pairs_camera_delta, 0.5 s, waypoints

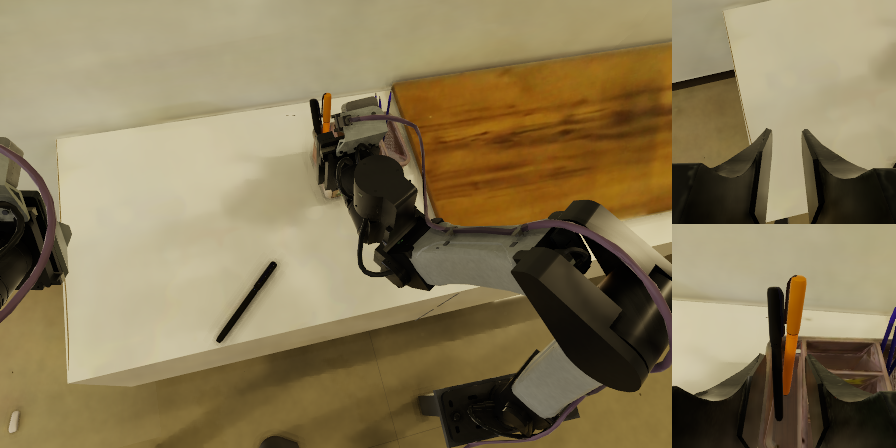R -9 -131 725, -34 -83 45, 94 -28 20, 32. L -326 7 538, -7 -56 82, 99 2 10, 24. Camera 737, 10 -35 -93

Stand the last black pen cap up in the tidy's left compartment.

R: position x=+23 y=+76 z=-29 rotation rx=-22.0 ry=+4.5 rz=+5.6 | L: position x=+0 y=+1 z=+0 rotation rx=+0.0 ry=-0.4 rz=-0.6 grip=+1
